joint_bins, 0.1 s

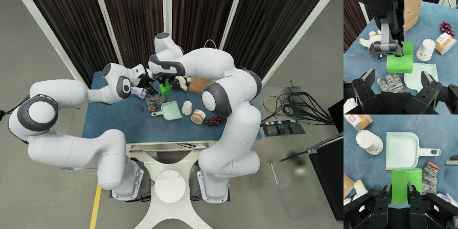R joints 0 19 31 -109 -10 117 150, 505 36 205, -13 -6 -99, -36 93 0, 24. L joints -84 -42 83 -154 5 164 22, 474 107 218, 25 -63 -73, -93 -38 1, 80. Camera -196 -7 1159, 46 1 -89, 3 -100 1

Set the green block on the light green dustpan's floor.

128 128 128 128 128 128 128 0 128 128 128 128 128 128 128 239
